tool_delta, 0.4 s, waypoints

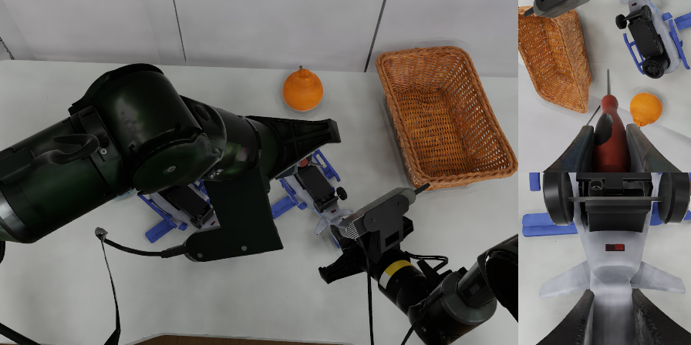R 135 698 279, -42 58 70, 86 -1 51, 16. L 27 421 249, 44 80 41, -88 48 2, 18. Camera 761, 0 88 48, 100 0 0

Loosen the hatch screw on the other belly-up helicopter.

R531484468489505465484 L534531544484515500482
